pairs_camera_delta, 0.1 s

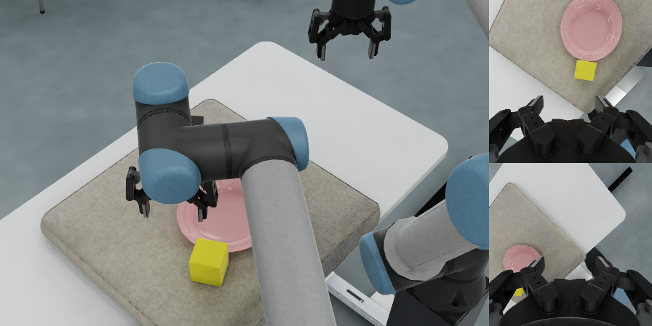R 191 -203 1303, 1 67 74, 100 -4 3, 85. L -118 84 1164, -1 67 74, 100 7 -6, 85. Camera 1184, 0 -67 -74

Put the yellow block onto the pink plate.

R: position x=+0 y=+0 z=+0 | L: position x=+31 y=+32 z=+59 rotation rx=+0.0 ry=+3.4 rz=+3.3
